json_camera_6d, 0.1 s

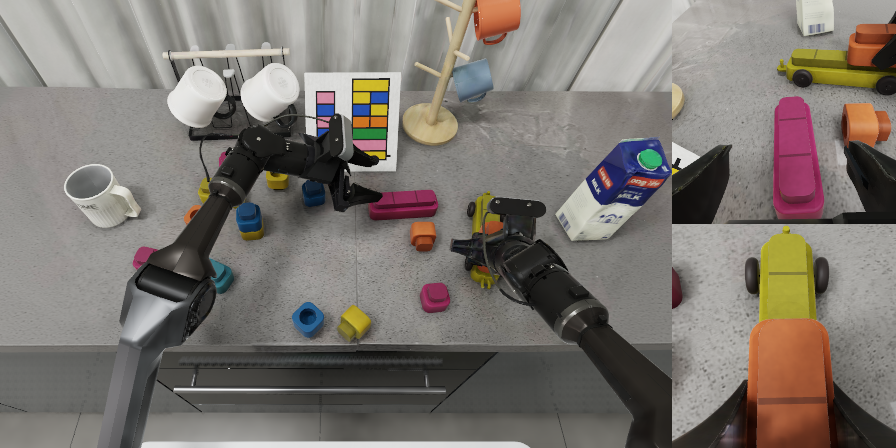R 274 41 744, 13 -9 99, 98 17 -12, 42. L 64 -81 767, 90 15 41, 8 87 -49, 65. Camera 697, 1 -55 -84
{"right": {"position": [0.274, 0.041, 0.744], "rotation": [0.156, -0.982, -0.106, 0.979, 0.168, -0.116], "gripper": 0.042}, "left": {"position": [0.064, -0.081, 0.767], "rotation": [0.433, -0.469, -0.770, 0.076, 0.870, -0.487], "gripper": 0.065}}

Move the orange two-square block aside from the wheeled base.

{"right": {"position": [0.274, 0.030, 0.728], "rotation": [0.164, -0.979, -0.120, 0.978, 0.177, -0.109], "gripper": 0.000}, "left": {"position": [0.064, -0.081, 0.767], "rotation": [0.433, -0.467, -0.771, 0.075, 0.871, -0.485], "gripper": 0.064}}
